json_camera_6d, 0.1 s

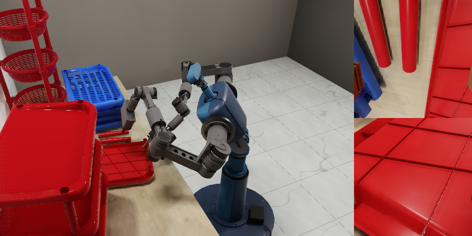R -154 171 1771, -69 69 -23, -64 -43 63, 68. L -301 46 1842, -37 59 72, 18 81 -57, 62. Base. Camera 1232, 0 -83 -56
{"right": {"position": [-0.154, 0.171, 1.771], "rotation": [-0.337, -0.580, -0.741, -0.642, -0.434, 0.632], "gripper": 0.068}, "left": {"position": [-0.301, 0.046, 1.842], "rotation": [0.910, 0.084, 0.406, 0.178, 0.806, -0.565], "gripper": 0.062}, "base": [0.000, 0.000, 0.000]}

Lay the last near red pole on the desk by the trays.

{"right": {"position": [-0.154, 0.171, 1.771], "rotation": [-0.339, -0.579, -0.741, -0.642, -0.433, 0.633], "gripper": 0.068}, "left": {"position": [-0.297, 0.033, 1.822], "rotation": [0.910, 0.083, 0.406, 0.178, 0.806, -0.565], "gripper": 0.068}, "base": [0.000, 0.000, 0.000]}
